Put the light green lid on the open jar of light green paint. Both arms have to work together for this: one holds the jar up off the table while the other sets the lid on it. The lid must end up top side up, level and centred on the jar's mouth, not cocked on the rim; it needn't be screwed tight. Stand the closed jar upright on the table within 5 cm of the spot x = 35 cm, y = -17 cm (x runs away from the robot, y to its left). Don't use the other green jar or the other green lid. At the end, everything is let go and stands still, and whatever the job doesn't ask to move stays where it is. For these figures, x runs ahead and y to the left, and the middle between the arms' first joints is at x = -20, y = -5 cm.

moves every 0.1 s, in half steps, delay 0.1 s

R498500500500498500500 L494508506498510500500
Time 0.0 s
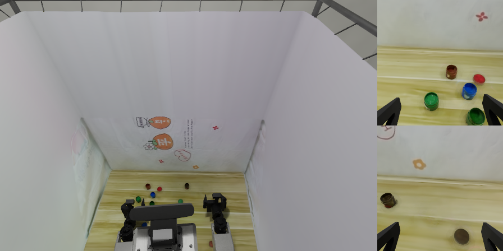C547 R535796385494536593600503505089e540787226 L418794377498533594600497503089e430787218

R500504502500498500500 L487514513498518502500
R498504502498496498494 L477524521496526504491
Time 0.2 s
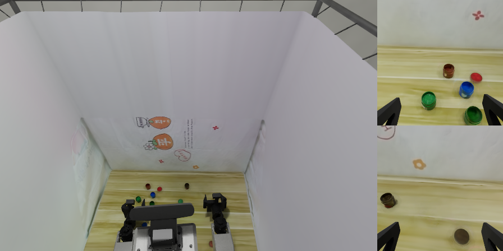C547 R535796385494536593600503505090e540787226 L419795377503534594600496498089e428787219

R496504502498492498494 L472524529498530506492
R494506502498492498491 L474522531498534506490
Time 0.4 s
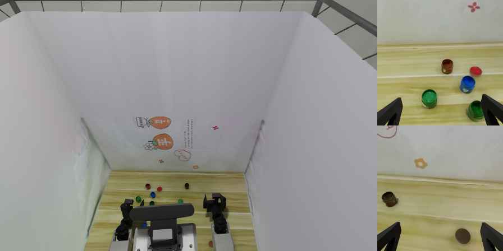C547 R534796385492537593600503507085e541787226 L417799379512536592599497489083e420787220

R496506504500492498495 L472524529498532506495
R492506504500490498492e532500508 L474524529498532506492
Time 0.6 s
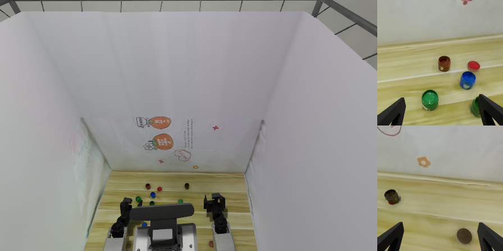C547 R534796385490537592599502510079e543787226 L415802381522538590597498477077e410787224

R494506504498490498495 L480524527496532504495
R498506504498492498494 L480528527498526504493
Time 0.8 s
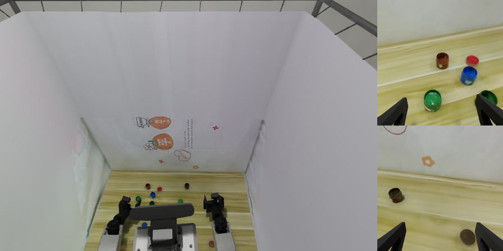C547 R532797385486537592599501514074e546787226 L413805383532540586594498466072e402787228

R498504504500494498500 L482528527500516504500
R498504504 L489528521500510502500
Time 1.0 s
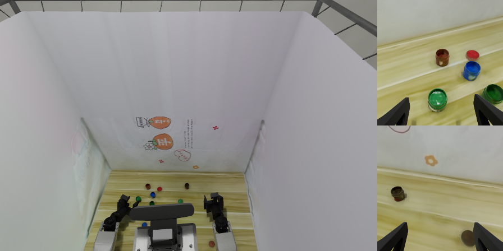C547 R532797385484538591599501517071e548787227 L411808385537541583591499459068e395786232

R500504502500498498500 L503522514500508500500
R502502502 L501516512
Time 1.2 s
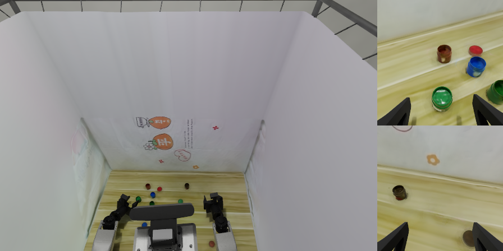C547 R531797385483538591598500518070e549787227 L410812387540542581590499456067e393786234

R502502502500498500500 L499512512
R502502504 L499510510
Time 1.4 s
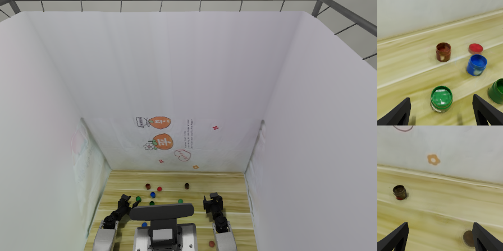C547 R531797385483538591598500519070e549787227 L410814388541542581590499456067e393786235

R504502504 L503508510
L504508508
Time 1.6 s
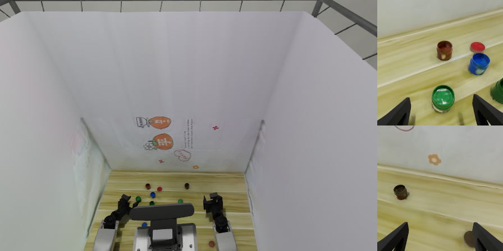C547 R531798385482538591598500519070e550787227 L410815388541542581590498456067e393786236

R500502500500498500500 L501508510
L500504508
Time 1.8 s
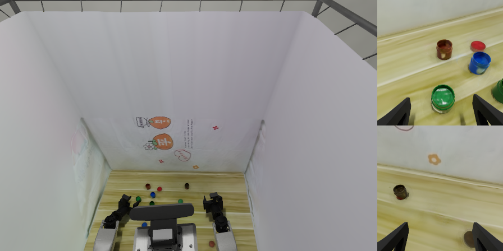C547 R531798385482538591598500519070e550787227 L410817389541542581590498456067e393787236

L502498506
L502494504
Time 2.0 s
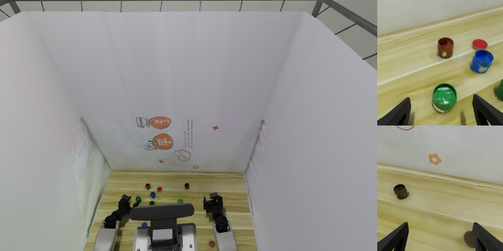C547 R531798385482538591598500520070e550787227 L410818389541542581590498456067e393787237

L502494504
L502494504
L502494504
L502494504
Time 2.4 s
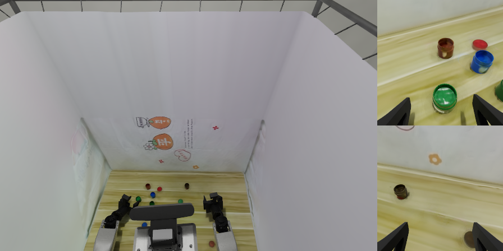C547 R530798385482538591598500520070e550787227 L410817389541542581590499456067e393787237

hold
hold
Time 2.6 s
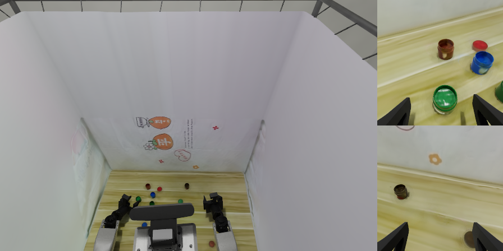C547 R530798385481538591598500520070e550787227 L410817389541542581590499455067e393787237

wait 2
R496500502e502502504
R488500507500494500500e503504510
R473502515502486500500e505508520
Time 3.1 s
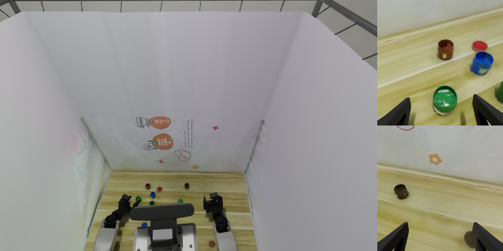C547 R530798386481538590598500521070e550787228 L410817389541542581589499455067e393787237

R459502522502480498500e504512530
R448504527504476498500e506514540
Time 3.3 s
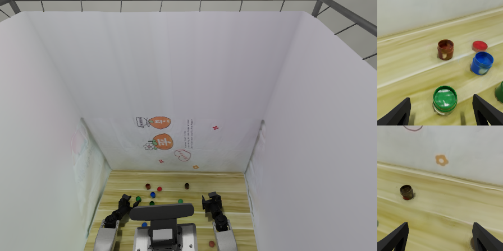C547 R527799387475538589596501526070e551788230 L410817389541542581589499455067e393787237

R438502531504472498500e509516549
R432506532504468496500e511516557
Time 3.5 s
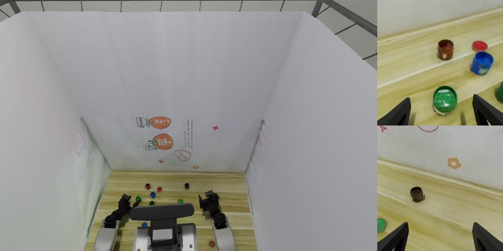C547 R521799389467537587594501535070e551789234 L410817389541542581589499455067e393787237

R428506532504462496500e512516565
R424508530504458496500e512516571
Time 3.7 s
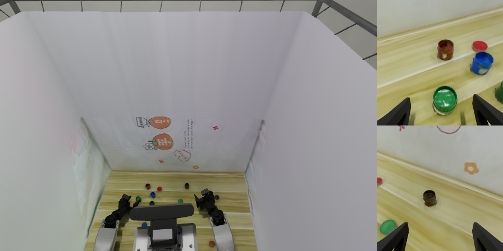C547 R513800391456536582588500547070e552791239 L410817389541542581589499455067e393787237

R426510528504458494500e514514575
R427512522503456490500e514512577
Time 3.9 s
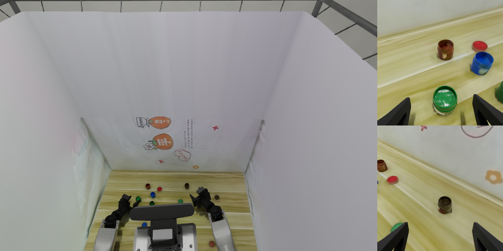C547 R505801393444536575580498560070e554792245 L410817389541542581589499455067e393787237

R433514516501454488500e514510581
R441516515501454488500e515506583
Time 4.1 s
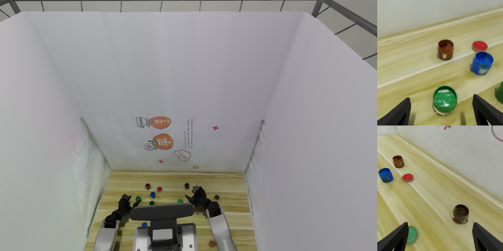C547 R497803394433538564568496573070e555794253 L410817389541542581589499455067e393787237

R449520511499454488500e515504583
R460522506497456486500e516500581
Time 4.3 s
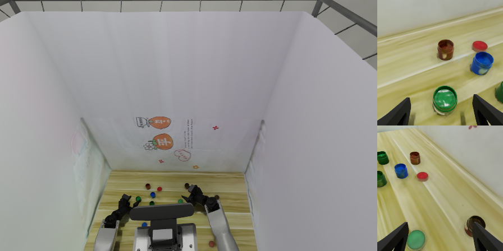C547 R490806394425541552554494584070e556794260 L410817389541542581589499455067e393787237

R470522504497458484500e514498579
R480522503495460482500e514496577
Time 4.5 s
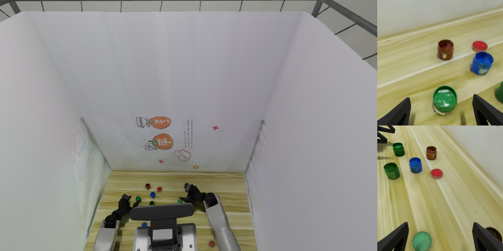C547 R486808393419545538540494592070e558794268 L410817389541542581589499455067e393787237

R490522501493462482500e514492573
R500518502495466484500e512490567
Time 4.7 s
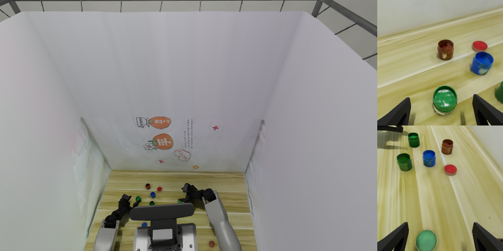C547 R483811392417551524525494597070e559794275 L410817389541542581589499455067e393787237

R508518502495470484500e513490561
R512518501493474484500e511490553
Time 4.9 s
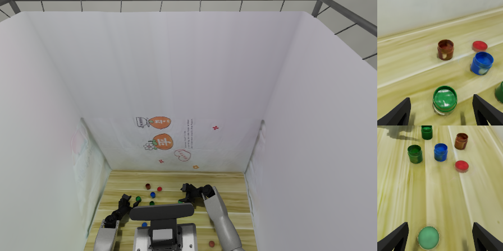C547 R483813391418556513513496599070e560793281 L410817389541542581589499455067e393787237

R512514501495478486500e509490547
R514508505497482488500e506492538
